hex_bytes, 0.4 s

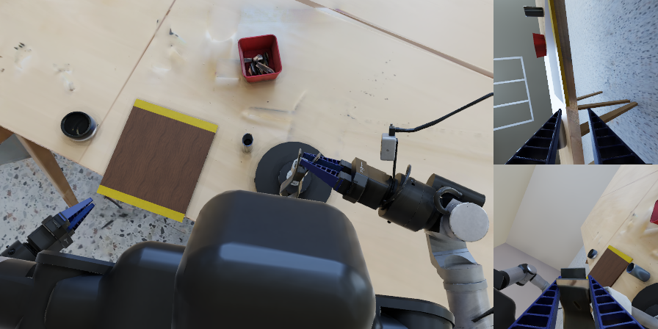R 113 757 177, -89 -3 46, 23 83 50, 38. L -370 981 119, 66 31 68, -21 95 -22, 37. Camera 983, 0 98 22, 100 0 0

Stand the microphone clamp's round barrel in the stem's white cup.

7F97FC76281280081B75380A7689C3800800800A86
